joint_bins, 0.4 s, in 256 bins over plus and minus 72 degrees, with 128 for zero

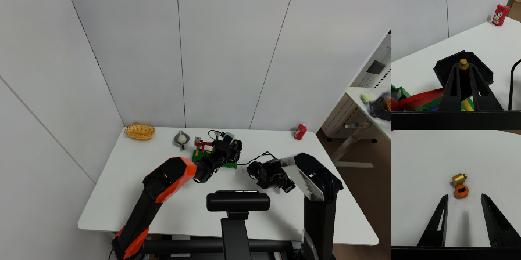R joints 29 118 -56 39 -66 103, 298 -341 46, 36 -84 -40, -92 -38 -1, 40. L joints -50 126 -74 -40 11 -5, 403 -78 149, 79 -58 -21, -59 -81 1, 13. Camera -125 74 773, 70 4 -71, 5 -100 -1

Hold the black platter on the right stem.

128 128 128 128 128 128 113 128 128 129 127 128 128 80
